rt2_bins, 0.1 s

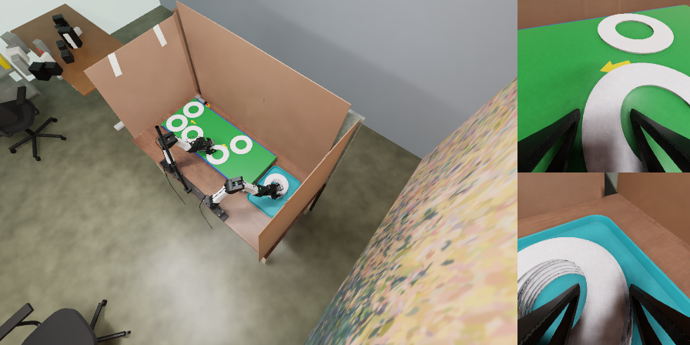R 452 -571 46, 70 -37 -61, -47 -88 0, 65. L 383 128 67, 74 -29 -61, -35 -94 2, 66. Camera -278 -984 2001, 34 30 -89, 66 -75 0

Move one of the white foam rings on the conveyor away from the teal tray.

0 128 128 128 128 128 128 103 127 126 128 127 128 126 100
